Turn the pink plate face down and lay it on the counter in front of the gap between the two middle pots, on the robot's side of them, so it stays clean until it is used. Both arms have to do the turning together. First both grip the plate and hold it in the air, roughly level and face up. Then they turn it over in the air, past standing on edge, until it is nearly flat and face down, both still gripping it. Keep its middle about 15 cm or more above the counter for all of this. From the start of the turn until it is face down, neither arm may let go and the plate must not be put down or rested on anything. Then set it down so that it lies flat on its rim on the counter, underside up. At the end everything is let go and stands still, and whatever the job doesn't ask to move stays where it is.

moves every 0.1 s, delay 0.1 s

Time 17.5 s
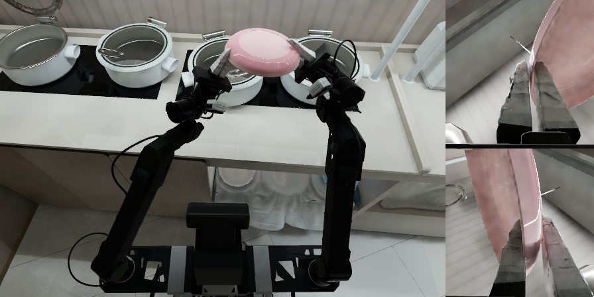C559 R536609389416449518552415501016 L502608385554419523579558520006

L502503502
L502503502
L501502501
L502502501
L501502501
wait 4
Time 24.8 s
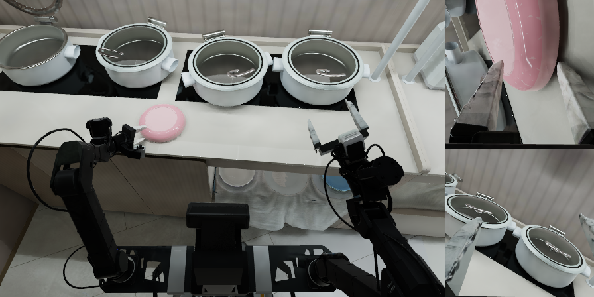C559 R560628352470477592591463520095 L418713396550553569469585457050

L490495486
L488481483500500500520
L487469480500500500520
L484457479501499500531
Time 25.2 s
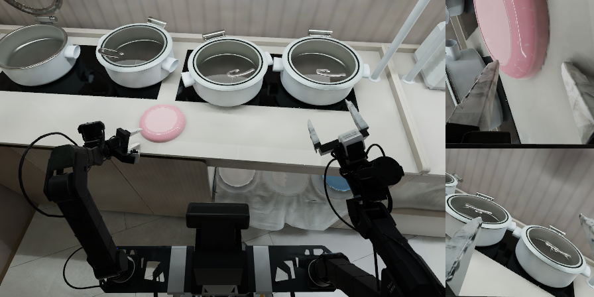C559 R560628352470477592591463521095 L414711390550554567469584455063

L484452480502499500521
L486459483502499500521
L489468487502499500512
L495483492501500500506
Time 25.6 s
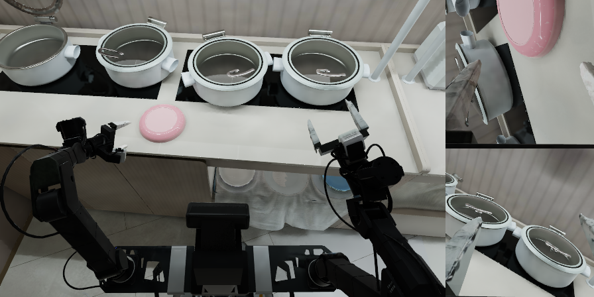C559 R560628352470477592591463521095 L409696384550553568470585456096

L498493497
L499498499
hold
hold
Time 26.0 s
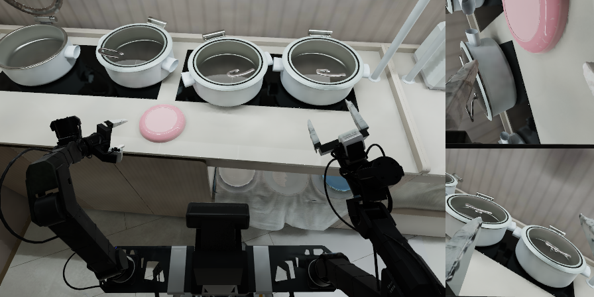C559 R560628352470477592591463521095 L408693383550553569470585457099

hold
hold
hold
hold
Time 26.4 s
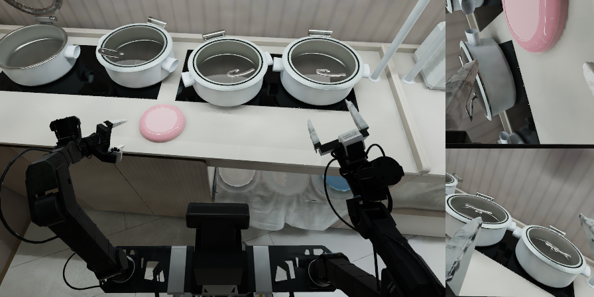C559 R560628352470477592591463521095 L407693382550553569470585457099

hold
hold
hold
hold
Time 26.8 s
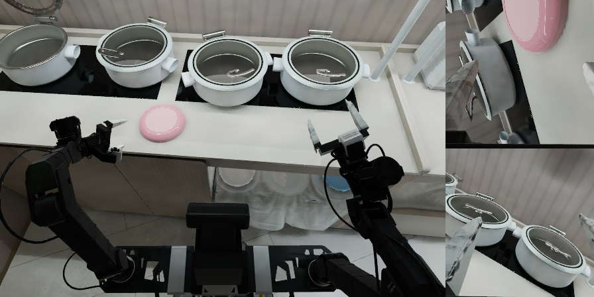C559 R560628352470477592591463521095 L407693382550553569470585457099

hold
hold
hold
hold
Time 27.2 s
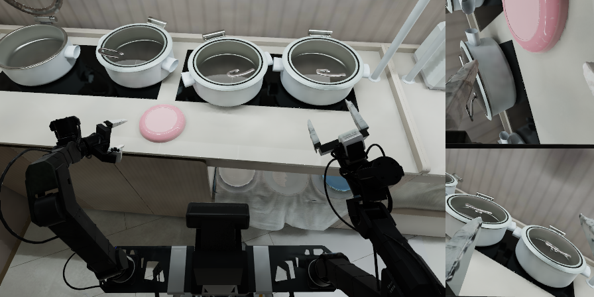C559 R560628352470477592591463521095 L407693382550553569470585457099

hold
hold
hold
hold
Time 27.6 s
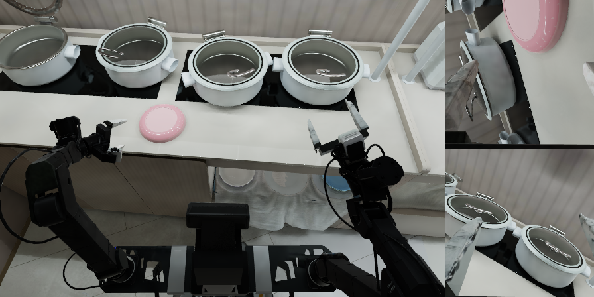C559 R560628352470477592591463521095 L407693382550553569470585457099

done
